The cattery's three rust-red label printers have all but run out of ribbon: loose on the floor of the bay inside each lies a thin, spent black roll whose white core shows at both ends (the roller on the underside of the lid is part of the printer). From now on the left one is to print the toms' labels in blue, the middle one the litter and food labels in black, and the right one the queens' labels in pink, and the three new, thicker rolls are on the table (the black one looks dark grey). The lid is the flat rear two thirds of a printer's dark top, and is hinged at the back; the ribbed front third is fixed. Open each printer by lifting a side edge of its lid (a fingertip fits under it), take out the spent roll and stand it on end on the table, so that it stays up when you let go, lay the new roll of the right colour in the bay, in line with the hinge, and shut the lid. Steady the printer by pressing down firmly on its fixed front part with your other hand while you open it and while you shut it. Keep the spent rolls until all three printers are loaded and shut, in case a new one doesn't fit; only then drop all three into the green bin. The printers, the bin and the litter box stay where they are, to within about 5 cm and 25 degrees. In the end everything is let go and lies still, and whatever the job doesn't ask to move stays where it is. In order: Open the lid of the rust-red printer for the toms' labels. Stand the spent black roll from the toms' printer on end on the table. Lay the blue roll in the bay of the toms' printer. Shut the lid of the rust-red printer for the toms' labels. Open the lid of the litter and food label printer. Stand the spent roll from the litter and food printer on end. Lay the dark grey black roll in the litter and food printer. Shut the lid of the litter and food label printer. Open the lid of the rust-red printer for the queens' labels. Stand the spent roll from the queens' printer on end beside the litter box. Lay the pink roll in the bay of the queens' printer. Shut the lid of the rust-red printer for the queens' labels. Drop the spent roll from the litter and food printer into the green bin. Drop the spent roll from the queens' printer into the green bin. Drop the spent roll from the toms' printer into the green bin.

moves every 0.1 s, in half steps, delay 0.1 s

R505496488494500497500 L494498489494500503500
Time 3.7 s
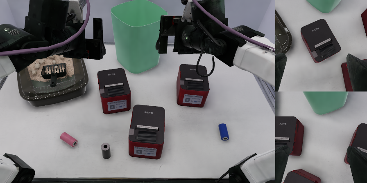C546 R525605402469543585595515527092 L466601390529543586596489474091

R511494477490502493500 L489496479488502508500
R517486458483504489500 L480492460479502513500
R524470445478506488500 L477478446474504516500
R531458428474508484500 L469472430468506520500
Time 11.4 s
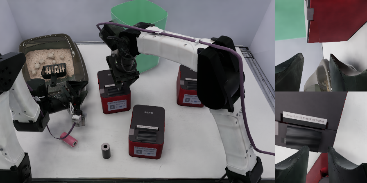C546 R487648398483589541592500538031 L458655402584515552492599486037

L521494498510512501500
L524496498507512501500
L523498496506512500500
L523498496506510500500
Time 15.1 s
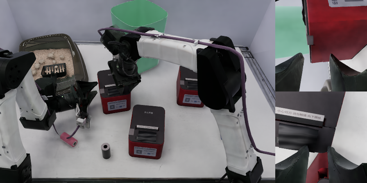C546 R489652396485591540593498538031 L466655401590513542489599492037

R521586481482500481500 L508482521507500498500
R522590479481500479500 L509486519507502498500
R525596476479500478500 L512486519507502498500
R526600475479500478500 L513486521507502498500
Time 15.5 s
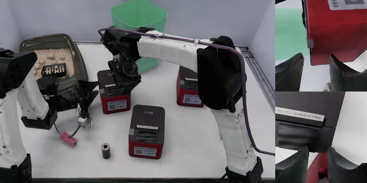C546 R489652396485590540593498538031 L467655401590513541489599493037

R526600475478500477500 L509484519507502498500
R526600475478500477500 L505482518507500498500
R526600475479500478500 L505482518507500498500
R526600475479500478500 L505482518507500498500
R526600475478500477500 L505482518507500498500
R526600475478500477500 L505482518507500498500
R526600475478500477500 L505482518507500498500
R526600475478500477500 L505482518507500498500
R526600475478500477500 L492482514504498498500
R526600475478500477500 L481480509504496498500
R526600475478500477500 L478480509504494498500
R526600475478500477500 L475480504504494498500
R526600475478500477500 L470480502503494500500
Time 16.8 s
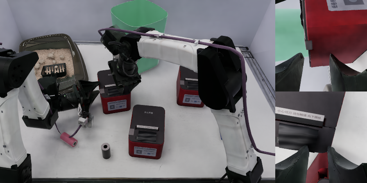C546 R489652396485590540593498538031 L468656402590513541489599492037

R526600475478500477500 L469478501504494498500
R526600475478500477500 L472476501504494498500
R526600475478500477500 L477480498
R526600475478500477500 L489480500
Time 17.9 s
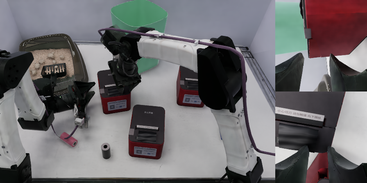C546 R489652396485590540593498538031 L464656401589513544490599491037

R526600475478500477500 L496482507
R526600475478500477500 L499488504
R526600475478500477500 L499496504
R526600475478500477500 L499498504
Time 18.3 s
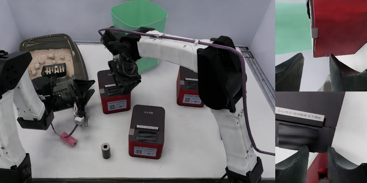C546 R489652396485590540593498538031 L464654401589512544490599493037

R526600475478500477500 L500498503
R526600475478500477500
R526600475478500477500
R526600475478500477500
R526600475478500477500
R526600475478500477500
R526600475478500477500
R526600475478500477500
R526600475478500477500 L507498504
R526600475478500477500 L514496505503504500500
R526600475478500477500 L514496505
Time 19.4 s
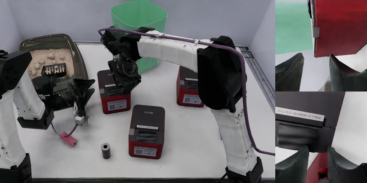C546 R489652396485590540593498538031 L464653402589512544490599493037

R526600475478500477500 L516500507
R526600475478500477500 L520506502500506500500
R526600475478500477500 L524508501497506500500
R526600475478500477500 L523512502497506500500
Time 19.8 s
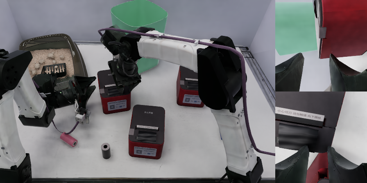C546 R489652396485590540593498538031 L465651404589510544491599497037

R526600475478500477500 L524518501496506502500
R526600475478500477500 L524522501494506500500
R526600475478500477500 L518522498493504502500
R526600475478500477500 L513524495493504502500
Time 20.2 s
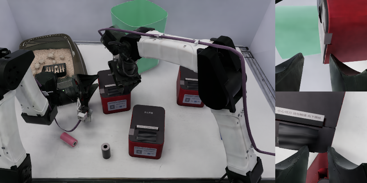C546 R489652396485590540593498538031 L467650405590509542491600498037

R526600475478500477500 L510522495493502502500
R526600475478500477500 L510522495493502502500
R526600475478500477500 L510522495493502502500
R526600475478500477500 L510522495493502502500
R526600475478500477500 L510522495493502502500
R526600475478500477500 L510520495493502502500
R526600475478500477500 L510520495493502502500
R526600475478500477500 L515516498493502502500
R526600475478500477500 L521512501492502500500
R526600475478500477500 L520506505487502496491
R526600475478500477500 L519500509481500494491
R526600475478500477500 L517492511474500487484
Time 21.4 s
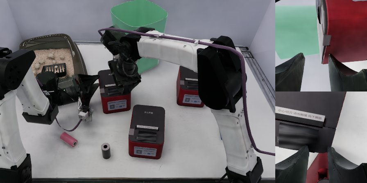C546 R489652397485590540593498538030 L468650405590509542491600497035

R526600472477500478500 L515478514473500483490
R526600472477500478500 L513470515467500480491
R526600472477500478500 L511460518464500477500
R524600471477500478500 L508456518460498476500
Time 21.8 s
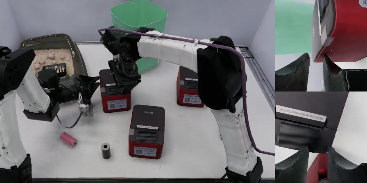C546 R489652397486590541593498537030 L468652408590511542498598478018

R524600471477498478500 L508452518458498475500
R526600469475498477500 L505452518457498476500
R526600469475498477500 L504452520458498475500
R526600469474498478500 L501454523458498475500
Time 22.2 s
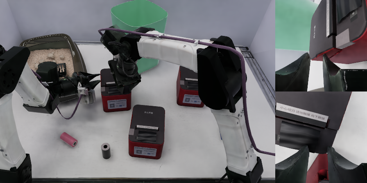C546 R489652397486590542593498537030 L468650410590512543510589455017

R526600469474498478500 L499456524457498473500
R524600468474498478500 L499458524455498475500
R523600467474498478500 L497460524455498475500
R523600467474498478500 L492470520451496476500
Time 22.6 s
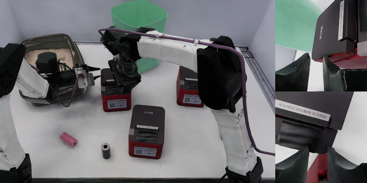C546 R489652397486590542593498537030 L469646415590511542520575437017

R524600468474498478500 L491482516447496475500
R524600468474498478500 L486488517445494476500
R524600468474498478500 L485492519445494476500
R524600468474498478500 L485498519444494475500
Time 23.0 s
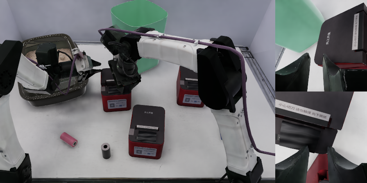C546 R489652397486590542593498537030 L469642418591510541529556422017

R524600468474498478500 L485506519443494477500
R524600468474498478500 L484514520441494475500
R524600468474498478500 L484514520441494475500
R524600468474498478500 L485514519443494477500
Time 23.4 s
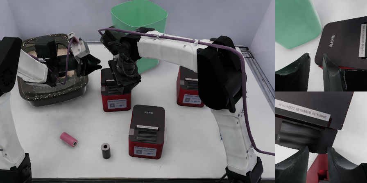C546 R489652397486590542593498537030 L468641422591510541536531412017

R524600468474498478500 L486512517445494476500
R524600468474498478500 L486510515453494480500
R524600468474498478500 L488510513458496483500
R524600468474498478500 L488508510468496487500
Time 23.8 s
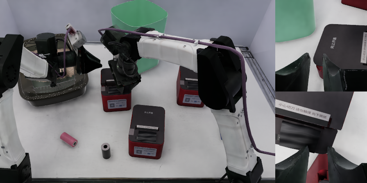C546 R489652397486590542593498537030 L468643425591511541540505409017

R524600468474498478500 L488506508477498489500
R524600468474498478500 L487506505486498492500
R524600468474498478500 L489504503491498495500
R524600468474498478500 L487502505
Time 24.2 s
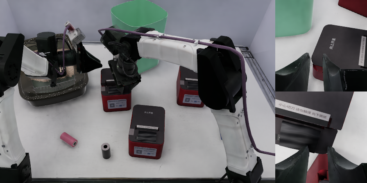C546 R489652397486590542593498537030 L468643425591512540541492409017

R524600468474498478500 L487500505
R524600468474498478500 L474492498506502500521
R524600468474498478500 L463484490509504503521
R517586473478498482500 L449476485514506505515
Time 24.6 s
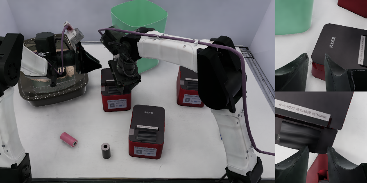C546 R489652397486590542593498537030 L466644425591511540542490410030

R512572478483498486500 L441468481520506508500
R501546487490498493500 L456460465519508518500
R491518497496498499500 L476456450514512526500
R490490496499496501500 L499464436504514534500
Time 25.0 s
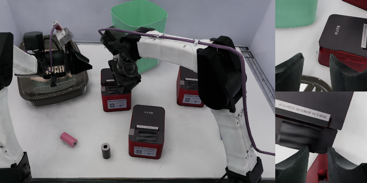C546 R489652397486590542593498537030 L457642424590514541542495409037

R491460495502496504500 L510472433498514537500
R491444495503496506500 L512492434493512537500
R504422490507494510500 L521500443486510539500
R519406485512490511500 L524494451486508542500
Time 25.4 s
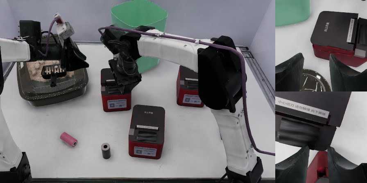C546 R489650397486590541593497537030 L457636417590526536537501407037

R531402482513488512500 L523484461487508540500
R543408477515486511508 L526482467487508543500
R544424476513484509508 L526486472487508546500
R540448483509486508506 L523494475487506540500
